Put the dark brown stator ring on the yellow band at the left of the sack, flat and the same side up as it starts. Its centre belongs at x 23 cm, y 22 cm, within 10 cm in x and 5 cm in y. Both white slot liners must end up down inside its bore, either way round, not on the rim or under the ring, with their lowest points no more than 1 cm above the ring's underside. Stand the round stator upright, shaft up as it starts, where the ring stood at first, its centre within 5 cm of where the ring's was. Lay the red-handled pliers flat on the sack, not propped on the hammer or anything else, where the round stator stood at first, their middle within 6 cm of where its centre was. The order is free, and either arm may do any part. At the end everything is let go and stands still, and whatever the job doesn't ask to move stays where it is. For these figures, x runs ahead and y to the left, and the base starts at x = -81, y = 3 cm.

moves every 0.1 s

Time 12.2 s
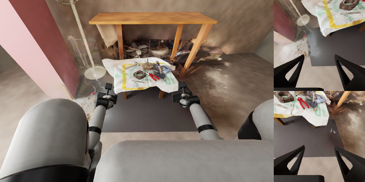C546 R586657386510566575598482503089e577606268 L446658383486565575597523498089e457606265

B505500502
R501497501 B510500501
R501497501 B515500500
R501497501 B518500500
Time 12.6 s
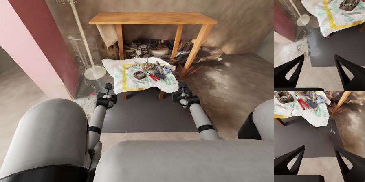C546 R586657387510566575598482503089e577606269 L446658383486565575597523498089e457606266

R501498501 B519500500
R501498501 B519500500
R500498501 B519500500
R500498501 B520500500
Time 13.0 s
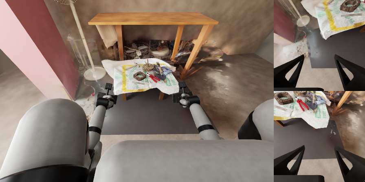C546 R584657387510566575598482503089e575605269 L445658384487565575597523498089e456605266

B520500500
B520500500
B520500500
B519500500
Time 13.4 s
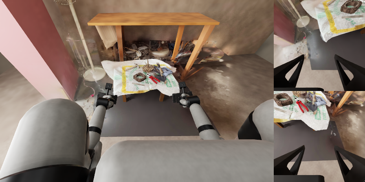C546 R580660388512566574598482501089e569608270 L441661388488565575597523496089e449608270

B519500500
B519501500
B520501500
B520500500
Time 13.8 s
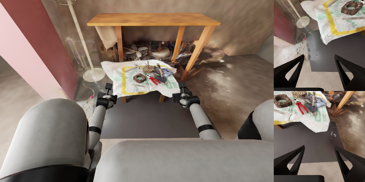C546 R584655383510566575598482503089e577603265 L445656379486565575597523498089e457603261

B520500500
B520500500
B519501500
B519501500
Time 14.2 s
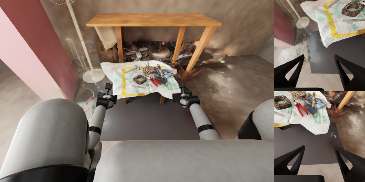C546 R585654387511566575598482502089e575602269 L446655386487565575597523497089e455602268

B519501500
B520500500
B520500500
B520500500
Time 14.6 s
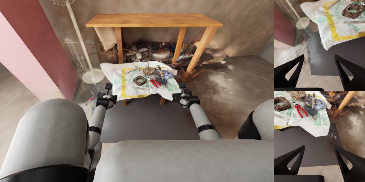C546 R587658389511566575598482502089e578606271 L448659386487565575597523497089e458606269

B520500500
B519501500
B519501500
B519501500
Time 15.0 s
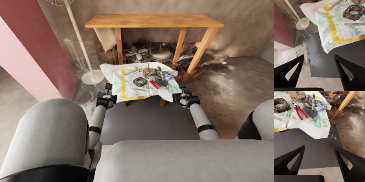C546 R582656387511566575598482502089e572604269 L442657385487565575597523497089e452604267

B520501500
B520500500
B520500500
B520500500
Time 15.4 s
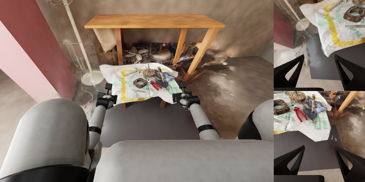C546 R585654388511566575598482502089e575602270 L445655386487565575597523497089e455602268

B519500500
B519501500
B519501500
B519501500
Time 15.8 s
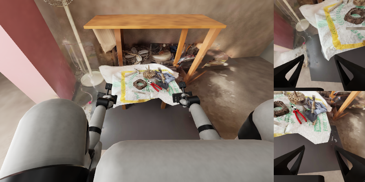C546 R585655388511566574598482501089e575603270 L446656386488565575597523496089e455603269

B520501500
B520500500
B520500500
B520500500
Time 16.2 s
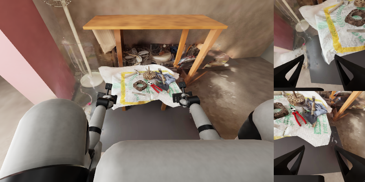C546 R584658391511566575598482501089e575606273 L445659389488565575597523496089e455606271

B519501500
B519501500
B519501500
B520500500
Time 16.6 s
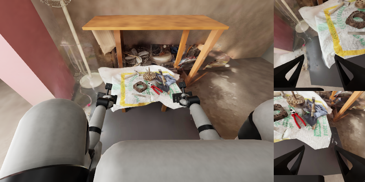C546 R584655388511566575598482502089e574604270 L445656386487565575597523497089e455604268

B520500500
B520500500
B520500500
B519501500
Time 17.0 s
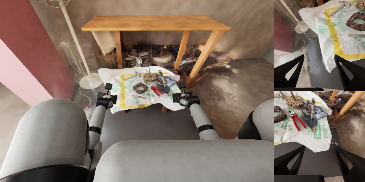C546 R585654390511566575598482502089e576602272 L445655387487565575597523497089e456602269

B519501500
B519501500
B520500500
B520500500
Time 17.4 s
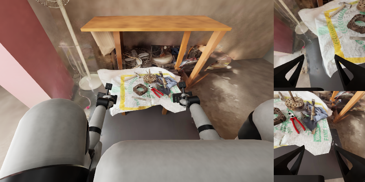C546 R584655387511566575598482502089e574604269 L445656385487565575597523497089e454604267

B520500500
B520500500
B519501500
B519501500
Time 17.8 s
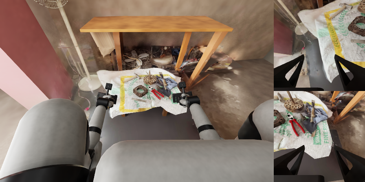C547 R578658384511566575598482502089e568607266 L438659382487565575597523497089e448607264

B519501500
B520501500
B520500500
B520500500
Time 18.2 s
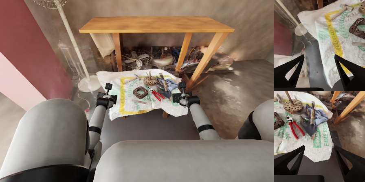C546 R583655385512566574598482501089e572603268 L444656384488565575597523496089e452603267

B520500500
B519501500
B519501500
B519501500
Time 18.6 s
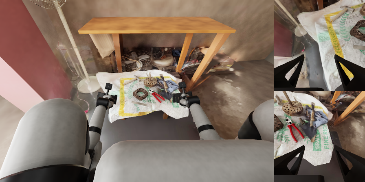C546 R579658387511566575598482502089e569607269 L440659385487565575597523497089e449607267

B519500500
B520500500
B520500500
B520500500
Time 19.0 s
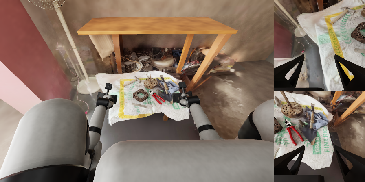C545 R585652388511566575598482501089e575601270 L446653387488565575597523496089e455601269

B520501500
B519501500
B519501500
B519501500
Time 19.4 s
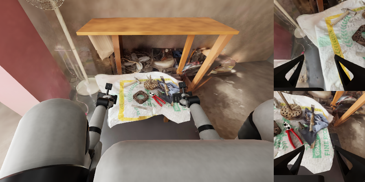C546 R587651392511566575598482502089e578600274 L448652390487565575597523497089e458600273

B519500500
B520500500
B520500500
B520501500
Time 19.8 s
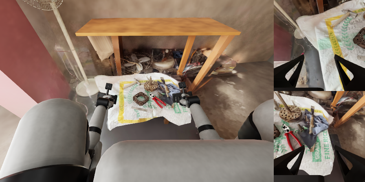C546 R585657387511566575598482502089e575605269 L445658385487565575597523497089e455605267

B520501500
B519501500
B519500500
B519500500
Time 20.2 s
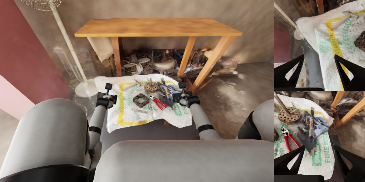C546 R588656386511566574598482501089e578604268 L449657385488565575597523496089e458604267

B519500500
B520501500
B520501500
B520501500
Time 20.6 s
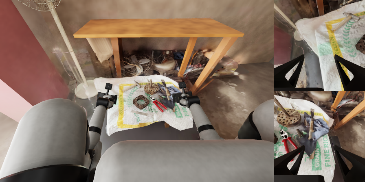C546 R584655385511566575598482502089e575604267 L445656383487565575597523497089e455604266

B520501500
B519500500
B519500500
B519500500
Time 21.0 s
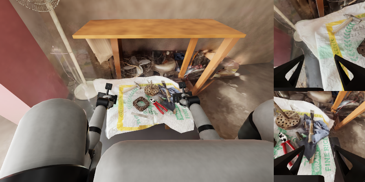C546 R585655387511566574598482501089e575603269 L446656386488565575597523496089e455603268

B520501500
B520501500
B520501500
B520501500
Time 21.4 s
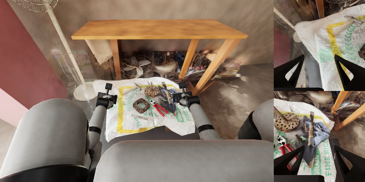C546 R586657387511566575598482502089e576605269 L446658385487565575597523497089e456605267

B519500500
B519500500
B519500500
B519500500
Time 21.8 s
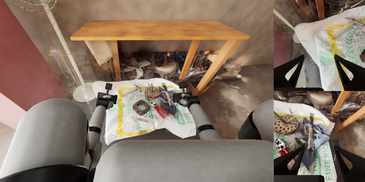C546 R582655387511566575598482502089e572603269 L443656384487565575597523497089e453603267

B520501500
B520501500
B520501500
B520501500
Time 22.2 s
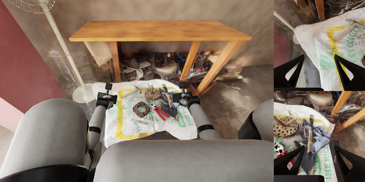C546 R582654385511566575598482502089e573602267 L443655382487565575597523497089e453602264

B519500500
B519500500
B519500500
B520501500
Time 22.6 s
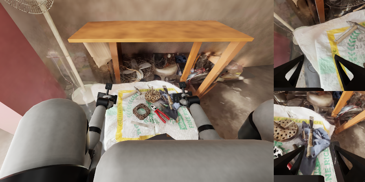C546 R587653389510566575598482503089e578602271 L448654385487565575597523498089e458602268

B520501500
B520501500
B520501500
B519500500
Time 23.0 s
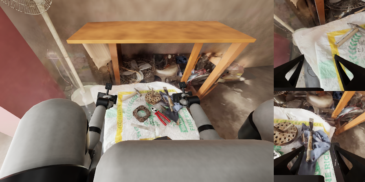C546 R581652388511566575598482502089e572600271 L442653387487565575597523497089e452600269

B519500500
B519500500
B519501500
B520501500
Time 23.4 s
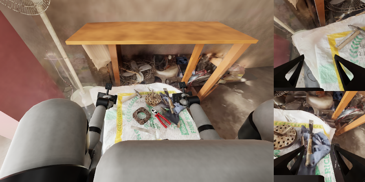C547 R582658381512566574598482501089e571607264 L443659381488565575597523496089e451607263

B520501500
B520500500
B520500500
B519500500
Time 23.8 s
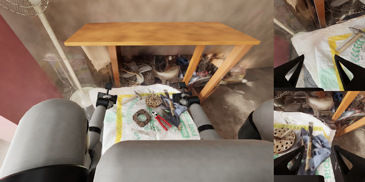C545 R582655386513566574598482500089e570603268 L443656387489565575597523495089e450603269

B519501500
B519501500
B520501500
B520500500
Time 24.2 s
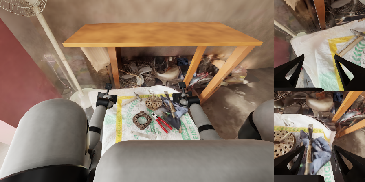C546 R584654389511566574598482501089e574603271 L445655388488565575597523496089e454603270

B520500500
B520500500
B519501500
B519501500
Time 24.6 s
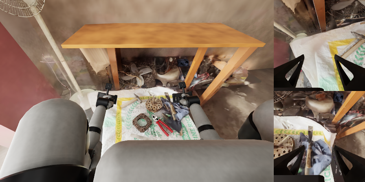C546 R586657387511566575598482502089e576606269 L446658384487565575597523497089e456606267

B519501500
B519501500
B520500500
B520500500
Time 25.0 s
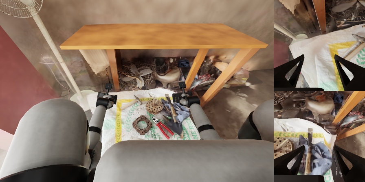C546 R587652389512566574598482501089e576601271 L447653388488565575597523496089e456601270

B520500500
B520500500
B519500500
B519501500
